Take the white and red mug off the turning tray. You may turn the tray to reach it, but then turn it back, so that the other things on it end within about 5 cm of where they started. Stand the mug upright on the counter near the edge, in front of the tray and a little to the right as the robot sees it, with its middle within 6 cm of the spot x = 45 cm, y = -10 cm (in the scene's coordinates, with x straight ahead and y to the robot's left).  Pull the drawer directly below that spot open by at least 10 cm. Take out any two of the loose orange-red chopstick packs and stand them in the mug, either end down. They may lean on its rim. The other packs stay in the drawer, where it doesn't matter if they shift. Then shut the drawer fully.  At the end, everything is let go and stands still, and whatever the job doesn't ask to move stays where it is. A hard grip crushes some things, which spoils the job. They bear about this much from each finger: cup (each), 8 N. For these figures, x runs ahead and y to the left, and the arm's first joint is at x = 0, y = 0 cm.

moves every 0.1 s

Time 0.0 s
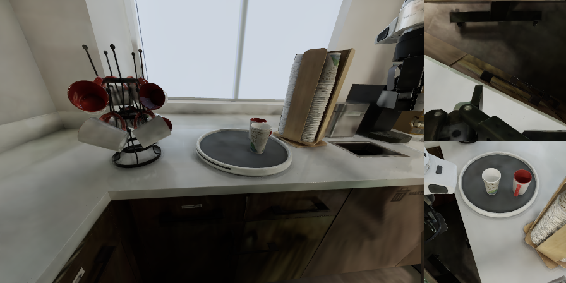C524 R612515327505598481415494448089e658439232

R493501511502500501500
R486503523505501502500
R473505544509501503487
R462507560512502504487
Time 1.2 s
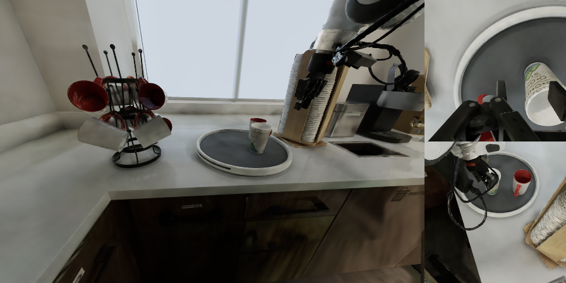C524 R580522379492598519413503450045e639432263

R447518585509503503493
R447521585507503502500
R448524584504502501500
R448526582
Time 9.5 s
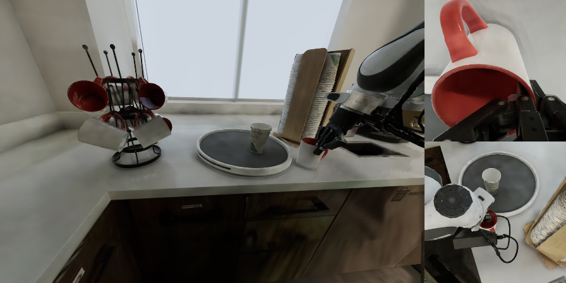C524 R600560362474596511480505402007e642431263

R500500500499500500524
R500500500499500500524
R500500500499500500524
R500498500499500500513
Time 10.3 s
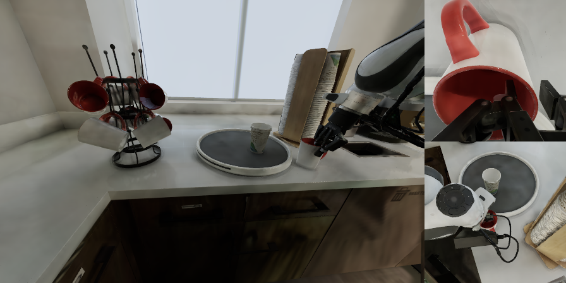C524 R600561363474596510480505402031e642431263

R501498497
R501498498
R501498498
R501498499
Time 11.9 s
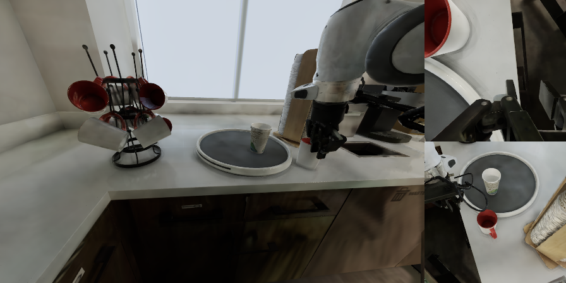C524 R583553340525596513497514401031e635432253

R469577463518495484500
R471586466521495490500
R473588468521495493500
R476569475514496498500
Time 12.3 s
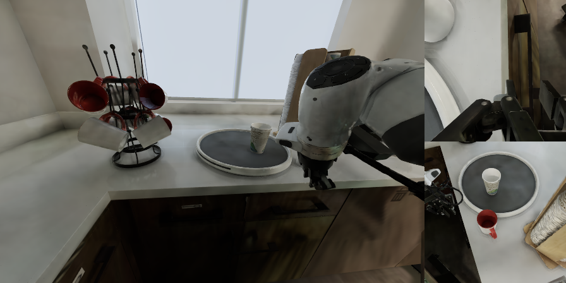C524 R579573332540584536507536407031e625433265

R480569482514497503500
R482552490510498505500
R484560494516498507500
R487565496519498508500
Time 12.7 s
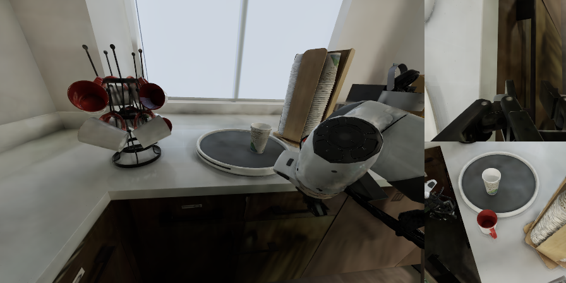C524 R577586332538577551509552415031e615438281

R490571499522497508500
R492568496518498508500
R492561494513498507500
R490544492507499506500
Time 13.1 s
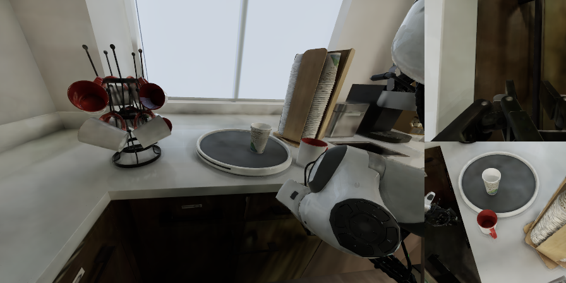C524 R578601335533566567508569428031e604447295

R490529491503499504500
R490518490500500503500
R491512490499499503500
R493510489498499503500
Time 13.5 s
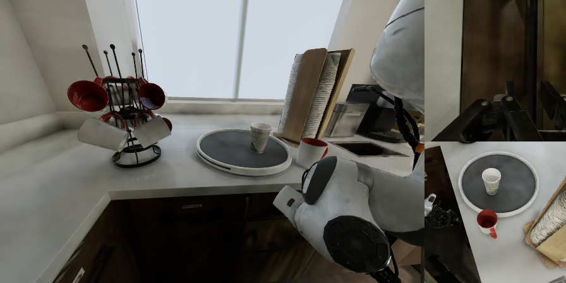C524 R577604336532565569507571430031e600451298

R495511488498499503500
R496511488498499502500
R498509490
R499506494
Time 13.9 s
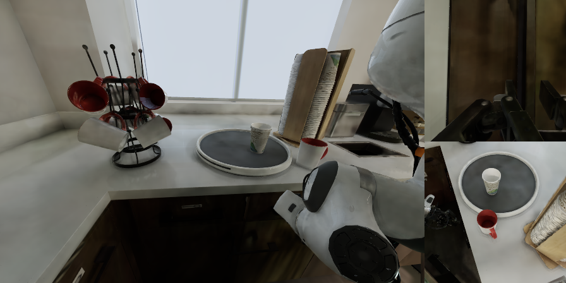C524 R576606333531565569507571430031e599453299

R499503498
hold
hold
hold
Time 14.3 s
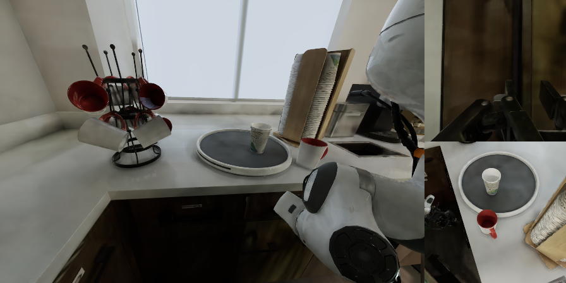C524 R576607332530566568506570429031e599453299

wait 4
R503502504
R505505508
R507509511
R508513512499501499500
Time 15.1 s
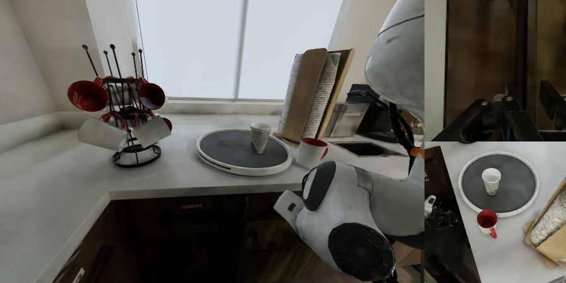C524 R577608335530566569507570429031e599453299

R507515511
R506516510
R505515508
R505514507
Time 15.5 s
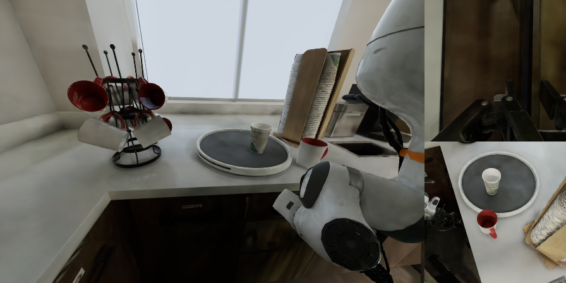C524 R578610338531566569507570429031e598455302

R503512505
R502510503
R501508501
R501506500
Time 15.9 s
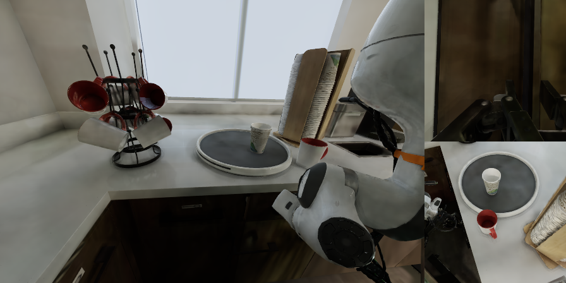C524 R579612339531566568508570429031e598457303

R501505500
R501505500
R501504500499502501470
R501503499499502500470
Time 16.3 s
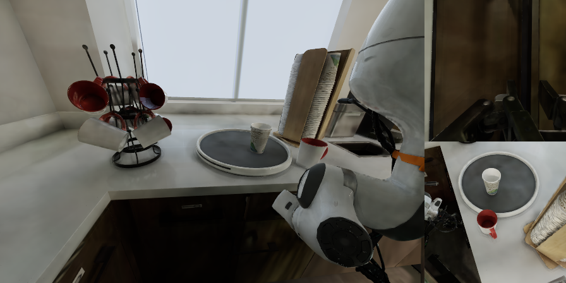C524 R579613339531567568507570429023e598457304

R500502499499501500472
R500500499500500500483
R500502496499500500489
R500502496499500500489
R500502496499500500489
R500502496
R500502496
R500502496
R500502496
R501502485
R502502475498500500490
R504502455496500499490
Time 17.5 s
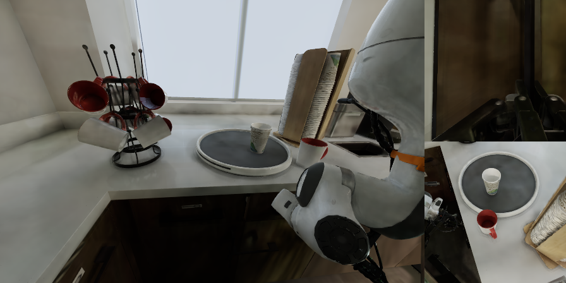C524 R579613340532566568506570429011e598457304

R506502436495500499490
R508502417494500499490
R509502405493500499490
R510502399492499499490
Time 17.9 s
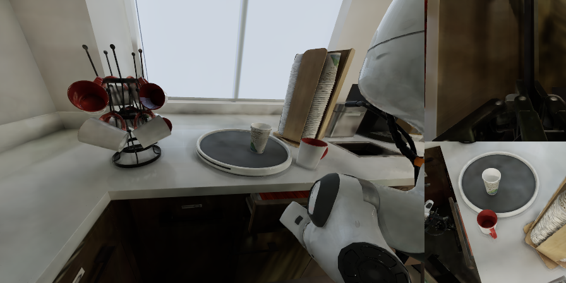C524 R580613327533568566506568427011e596456302

R509502400492499500490
R509502407492499500490
R508502415493499500490
R506502431494499500490
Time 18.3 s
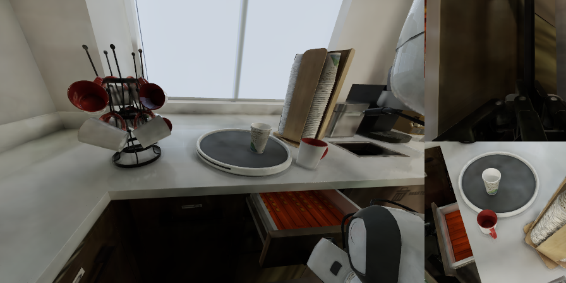C524 R582613301532572561506563423011e592455295

R505501445495499499490
R503501464497500499490
R502501479
R501501489
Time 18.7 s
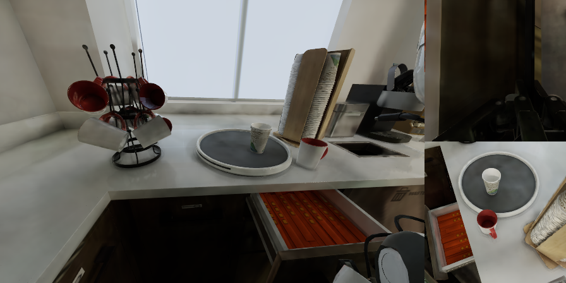C524 R583613289532574559507561421011e589456291

R501501494
R501501494
R501501494
R501501494
R501501494
R501501495
R500501495
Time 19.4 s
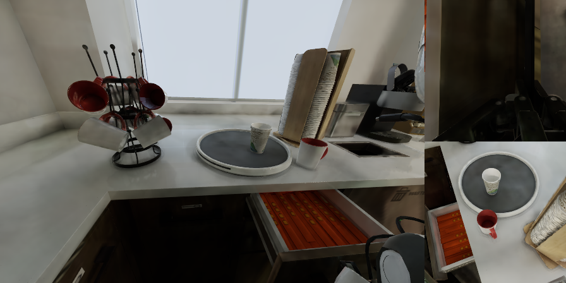C524 R584613288532574559507561421011e589456291

R500501496
R500501497
R500501498
hold
hold
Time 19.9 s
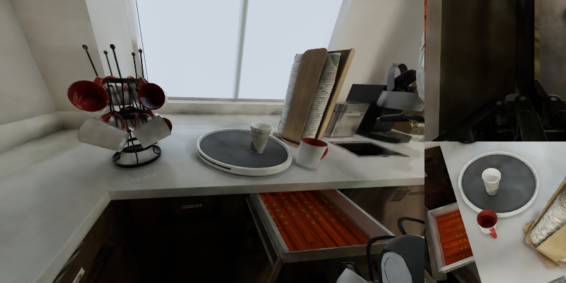C524 R584613288533574559507561421011e589456291

R500501499499500500521
R500501499499500500521
R500501499499500500521
R501499503501500500511
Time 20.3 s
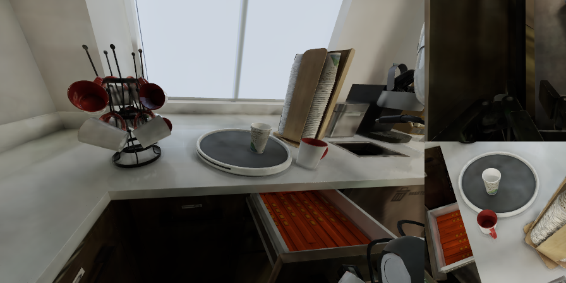C524 R583614286533575557506559419031e588456291

R501497506
R501496507
R501496507
R501496507
R501496506
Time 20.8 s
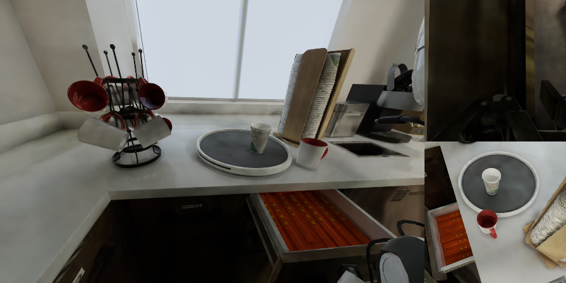C524 R584614286533575557506559419032e588456291

R500496506
R499496504
R499497503
R495487497
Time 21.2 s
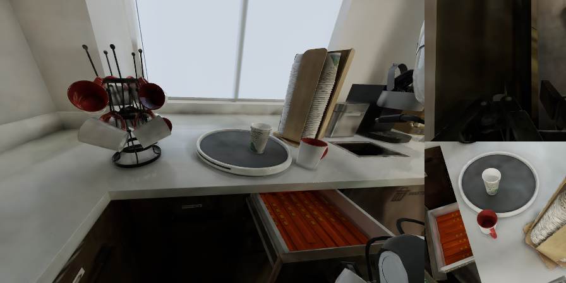C524 R583614287533574558506560420032e588456291

R492478492
R491467487498507502500
R492459485495513505500
R495456487493519507500
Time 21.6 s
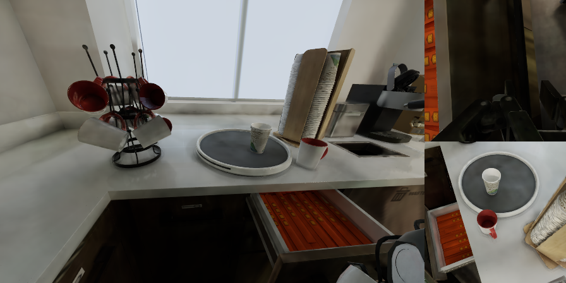C524 R581606283537576554496559420032e594449285

R498456491491523510500
R500458498490525511500
R500460503491526512500
R500464514492526513500
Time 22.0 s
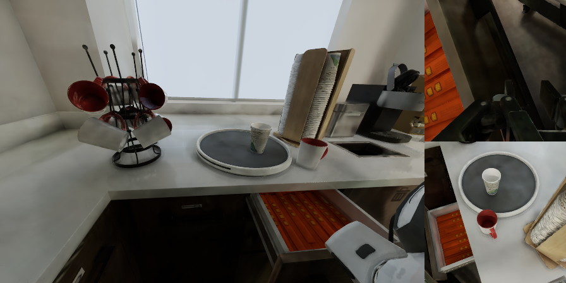C524 R580594279543584533466549420032e610438273

R499467522494525514500
R498471533495525515500
R498474541495525515500
R498480547495525515500
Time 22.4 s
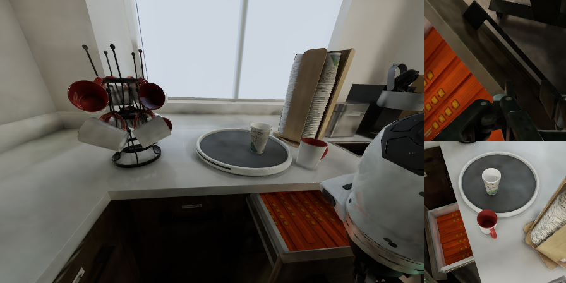C524 R579585287540590516438539432032e623433256

R498485550494526515500
R499493550493526515500
R500500549493527515500
R501509549493527514500
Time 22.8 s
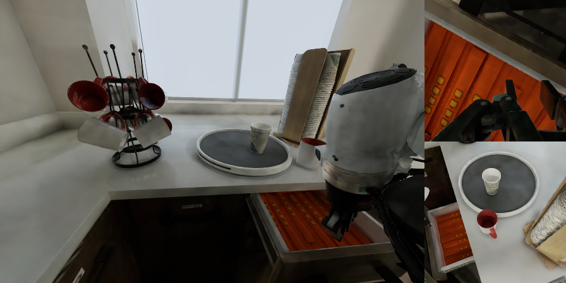C524 R579582300530595503418527450032e627432254

R501516549493527514500
R499526548493527514500
R497534548492527515500
R496550541494523514504
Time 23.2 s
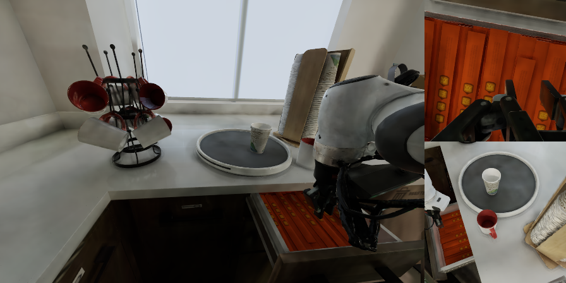C524 R581586317513599494403512479032e626433267

R495563535496519513500
R494566521497512510500
R494563510498507507500
R492546503498504504500
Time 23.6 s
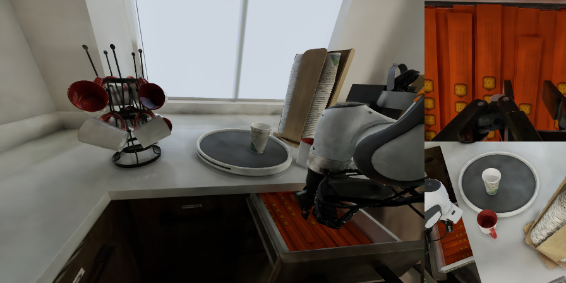C524 R582601324503600492400502492036e622438287

R492529501498502502500
R491516501
R492508502
R495506502
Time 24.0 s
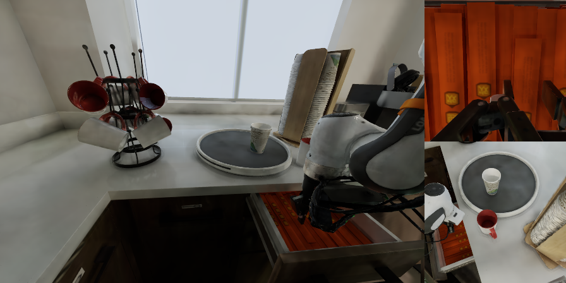C524 R581605324502600491400501493036e620441294

R497506501
R498506500
R499506500
R499504500
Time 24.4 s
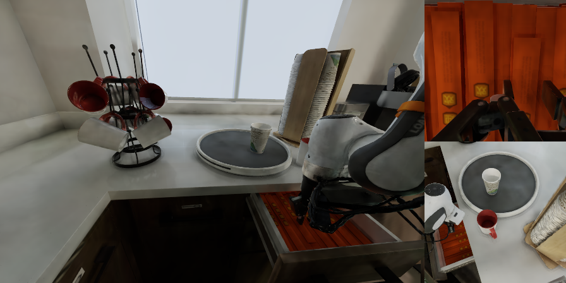C524 R580606324502600491400501493036e620442295

R499502500
hold
hold
hold
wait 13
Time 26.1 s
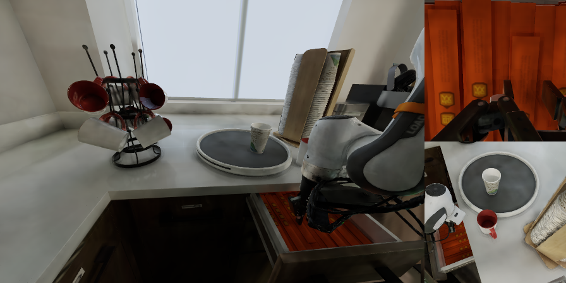C524 R580607324501600491400501493036e619442296

hold
R501500498
R501500498
R501504497
R500508496
R499511497
R499514499499500501500
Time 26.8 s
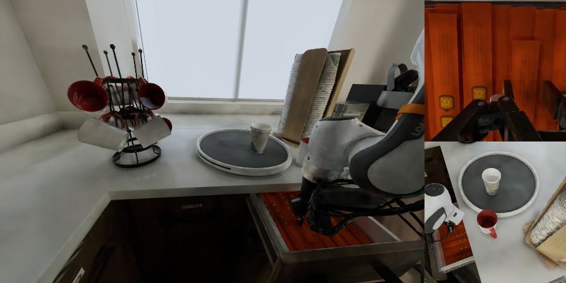C524 R580607323502600491400501492036e619442296

R499516500
R501516501
R501515502
R501514503
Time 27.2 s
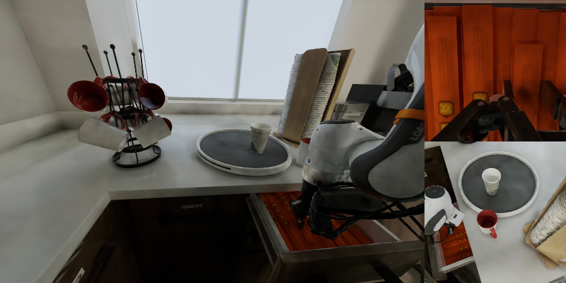C524 R580609323501600491400501493036e618443298

R499512503
R499510503
R498509503
R498508504
R498508504
R498508504
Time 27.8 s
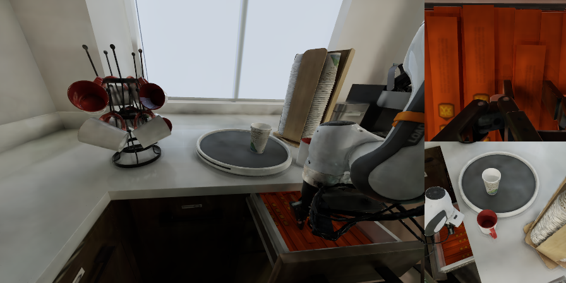C524 R581610322501600491400501493036e618444299

R498508504
R498506503
R498504502
R499501501
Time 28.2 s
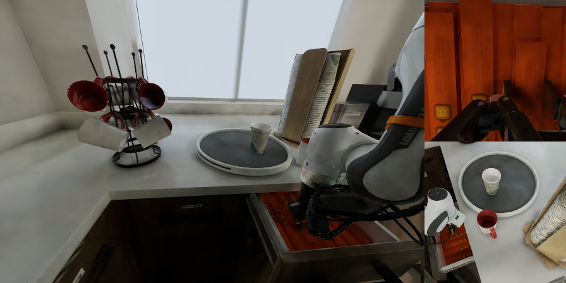C524 R580612323501599490400500493036e617446301

hold
hold
R501499499499500500495
R501500499499500500495
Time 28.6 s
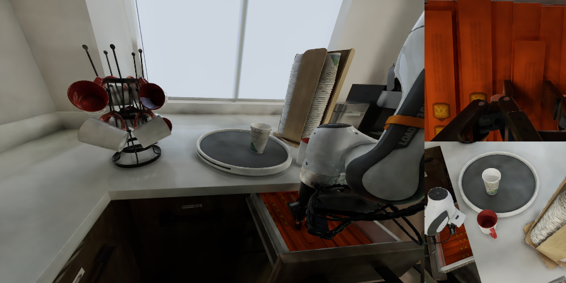C524 R580612324501600490400500493033e617446301

R501500498499500500490
R502500498499500500495
R502500497499500500491
R503501497499500500495
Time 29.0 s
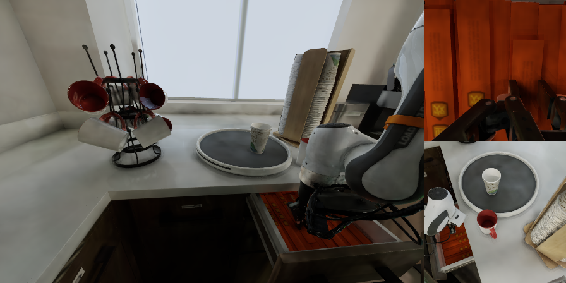C524 R579612324500600490400500493023e617446301

R503501497499500500475
R504498496499500500479
R503498496499500500481
R503498496499500500481
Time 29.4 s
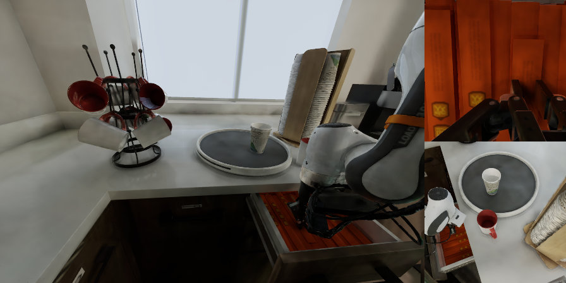C524 R580612324500600490400499493020e617446301

R503498496499499499481
R503498497
R503498497
R503498497
R503498497
R503498497
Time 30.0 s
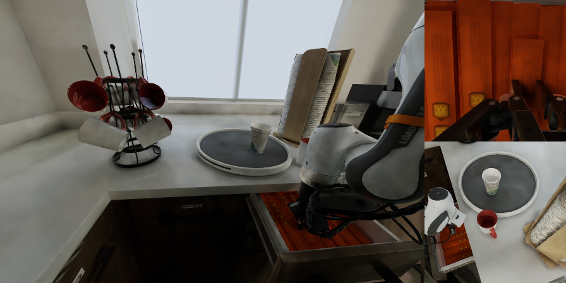C524 R580612324500599490400500493020e617446301

R502498497
R502486498
R501473499
R510457497496497497490
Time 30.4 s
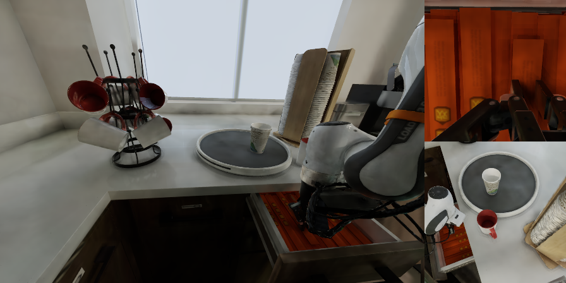C524 R580611322501599487400500492020e618445300

R520445496493494494490
R534442493489490490490
R542443490486487487490
R544445485483485486490
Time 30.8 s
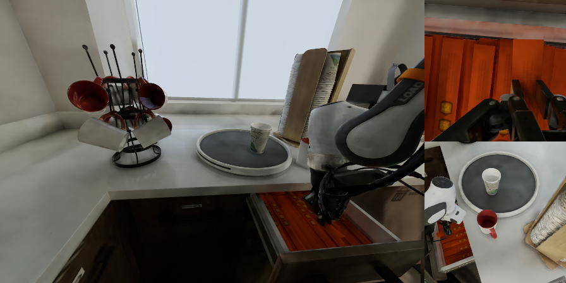C524 R588597317512596473402508483020e624437286

R542446483481485487490
R538444479479485488490
R536443477479486489490
R533434482479487490490
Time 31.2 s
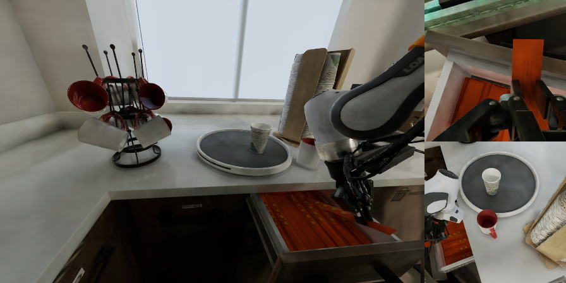C524 R604579306534581452409516462020e626433274

R531426488480488492490
R524418505483490494490
R518413519486492496490
R513412533489493497490
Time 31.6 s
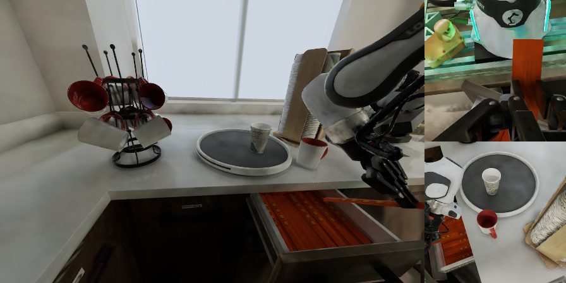C524 R611559301544567440414513451020e627432268

R511413541491494497490
R509417549492495497490
R507420554492495497490
R505425562492496497490
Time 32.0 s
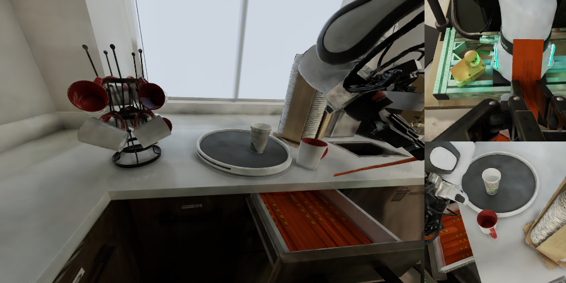C524 R615529311550557435418508444020e628432268

R503430569491497497490
R502441580489497496490
R501451590488498495490
R501468597486498493490
